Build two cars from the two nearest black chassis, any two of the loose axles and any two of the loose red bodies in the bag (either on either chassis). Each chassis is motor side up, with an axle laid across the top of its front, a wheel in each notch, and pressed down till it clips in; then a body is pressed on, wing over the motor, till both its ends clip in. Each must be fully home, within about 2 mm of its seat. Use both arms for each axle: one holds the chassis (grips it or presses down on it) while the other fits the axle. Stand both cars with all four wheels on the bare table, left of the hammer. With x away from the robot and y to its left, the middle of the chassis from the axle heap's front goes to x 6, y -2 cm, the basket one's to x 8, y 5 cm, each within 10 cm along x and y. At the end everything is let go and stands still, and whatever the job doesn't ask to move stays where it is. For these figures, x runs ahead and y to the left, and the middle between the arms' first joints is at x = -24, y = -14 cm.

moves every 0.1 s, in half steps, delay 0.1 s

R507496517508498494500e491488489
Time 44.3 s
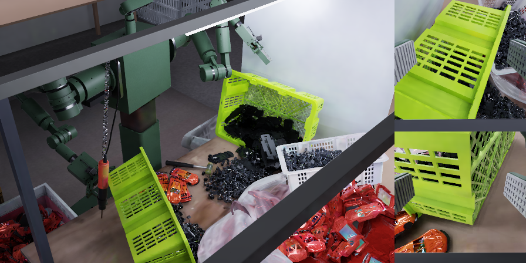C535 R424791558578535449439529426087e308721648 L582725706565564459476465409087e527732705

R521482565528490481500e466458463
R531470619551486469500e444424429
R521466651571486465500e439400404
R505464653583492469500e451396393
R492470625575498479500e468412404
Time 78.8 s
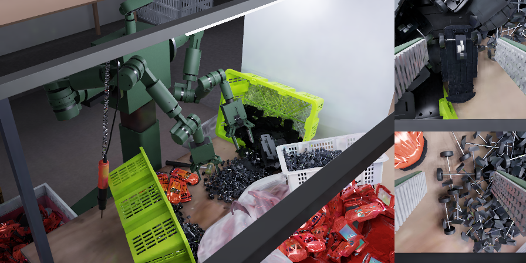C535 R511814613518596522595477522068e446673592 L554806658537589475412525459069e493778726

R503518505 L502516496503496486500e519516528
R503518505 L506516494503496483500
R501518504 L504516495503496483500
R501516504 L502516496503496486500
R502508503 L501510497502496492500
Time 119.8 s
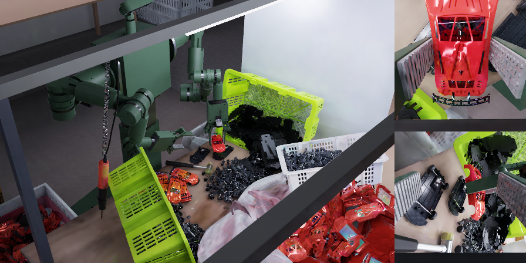C535 R488800662567540562553415498076e450698579 L522811671501600497401501489056e502775724

L514510503501536497490e487502499
L515510504502536499490e489502498
L515510504502534499490e489500498
L513508506502532499490e489500498
L512508507502532499490e490500499
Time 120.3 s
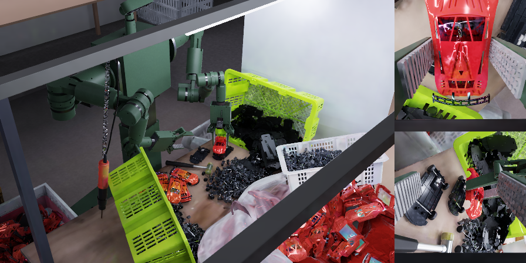C535 R488800662567540562553415498076e450698579 L526813672502600498403503522056e499775724

L512510507502530499490e490500499
L512510507503528501490e492500498
L509508506503526501490e492500498
L509506506502522499490e493500500
L506506506502520499490e493502500
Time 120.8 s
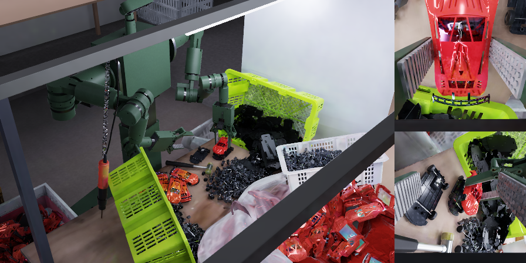C535 R488800662567540562553415498076e450698579 L529816674502600499411503546056e497775723

L506506506500516500490e493500500
L505506504500512500490e496500501
L502504503503510501490e497500499
L501502502503506501490e499498498
Le498500501
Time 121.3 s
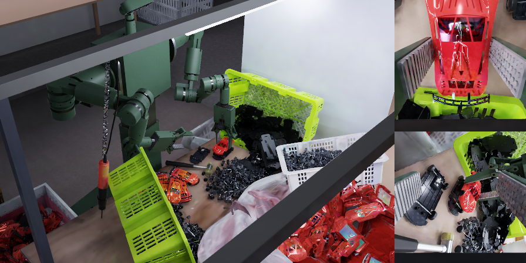C535 R488800662567540562553415498076e450698579 L530817675502600500417502555056e495775723

hold
hold
hold
hold
L501506502
L501512502
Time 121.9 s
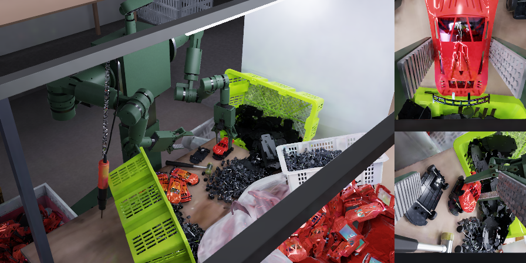C535 R488800662567540562553415498076e450698579 L530817675502600500417502556056e496775723

L500514500
L500508500e515506512
L498506501e520506513
L501508502
L501510502
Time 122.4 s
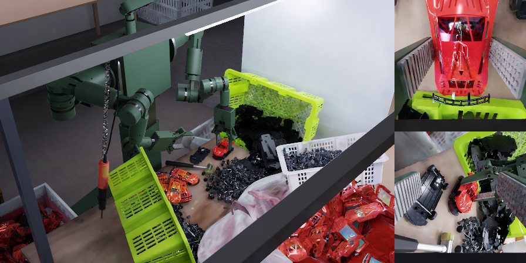C535 R488800662567540562553415498076e450698579 L530820675502600500417502556056e497777726

L501508502
L500508500
L500508500
L498506501e516502509
L498504501e518502509
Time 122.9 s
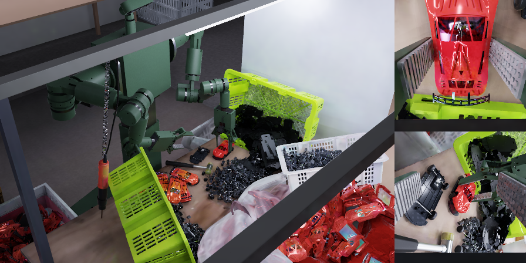C535 R488800662567540562553415498076e450698579 L530822675502600500417502556056e498777727

L503504501
L500504500
L500504500
L500506500
L500506500
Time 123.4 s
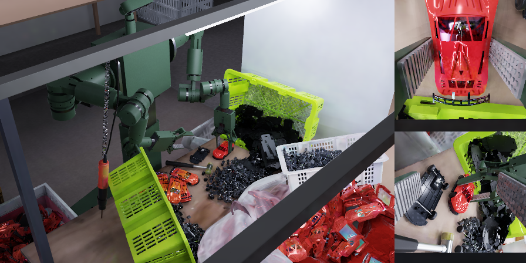C535 R488800662567540562553415498076e450698579 L530823675502600500417502556056e500778728

hold
L499504503
L498504501e512502507
L500504500e513500506
L503504501
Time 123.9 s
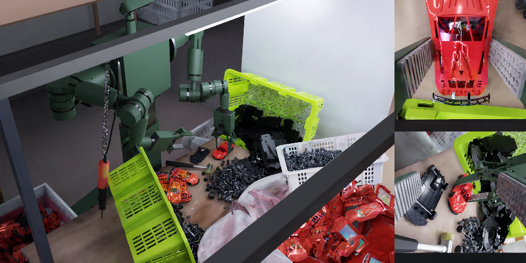C535 R488800662567540562553415498076e450698579 L530824675502600500417502556056e500778730

L500504500
hold
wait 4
L500502500500500500517
L500502500500500500517
L498502501501500502514
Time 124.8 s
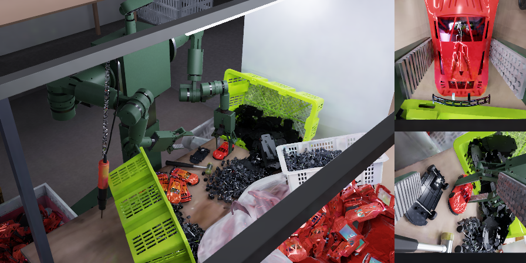C535 R488800662567540562553415498076e450698579 L530824675502600500417502556067e501778730

L498502501501500502505
L500500500
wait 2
L500488500
L500476500
L502482499
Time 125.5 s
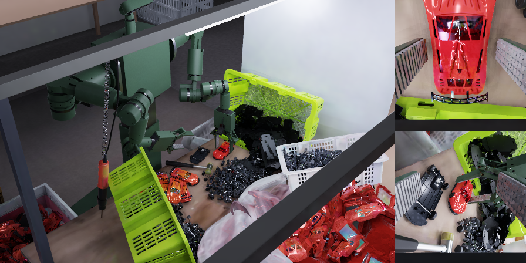C535 R488800662567540562553415498076e450698579 L530822675502600501417501556070e501778729

L502482499
L500476500
L499480498
L497480499
L495474503
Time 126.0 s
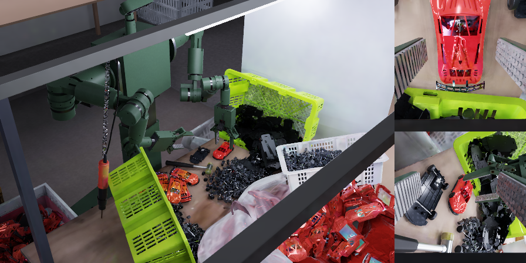C535 R488800662567540562553415498076e450698579 L530817675502600501417501556070e502776726

L495472503
L496478501e512494497
L496478501e515494497
L496476505
L493474504
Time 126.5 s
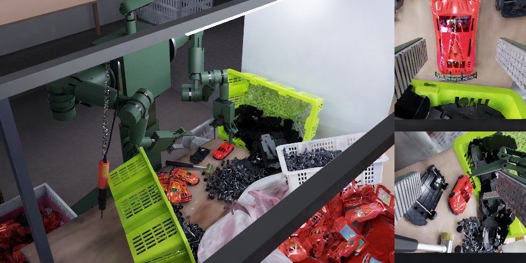C535 R488800662567540562553415498076e450698579 L529810676502600500417501556070e504774724

L494474502
L497486499
hold
hold
hold
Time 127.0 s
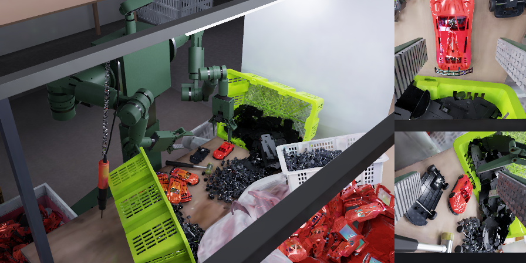C535 R488800662567540562553415499076e450697580 L528807676502600500417501556070e504773722

R501500502e501500502
R501500504502500503500e499496503
R501502509504498507500e499488503
R502502513504496509500e498482504
R503502515506494513500e498476504
R506504513506494516500e496472505
R508508509504494517500e496468505
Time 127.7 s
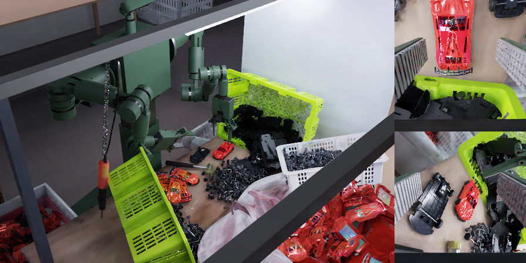C535 R488801665560545566562422497076e450693581 L528807676502600500417501556070e504773722

R512508504503496519500e496466508
R515512497500498522500e494462509
R520512487495500522500e492460510
R527514475492502520500e489458509
R536512464489506519500e491460511
